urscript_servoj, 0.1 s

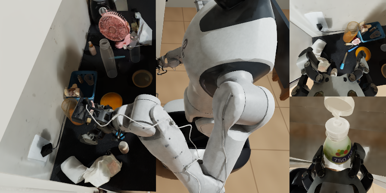R joints -111 -77 98 -76 -87 -17 -22, 321 -316 204, 93 16 -33, 17 -99 0, 86. L joints 69 -53 -86 -134 56 22 -80, 464 253 620, 82 -10 -56, -14 -99 -3, 120. Camera 259 476 1216, 2 -49 -87, -100 -3 0
servoj([-1.9332, -1.3507, 1.7167, -1.3350, -1.5145, -0.3036, -0.3924]) # right
rq_move(72) # right
servoj([1.2030, -0.9171, -1.4968, -2.3436, 0.9834, 0.3770, -1.3933]) # left
rq_move(0) # left

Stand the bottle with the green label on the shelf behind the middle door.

servoj([-1.8461, -1.3565, 1.7090, -1.2603, -1.5140, -0.2949, -0.3750]) # right
rq_move(114) # right
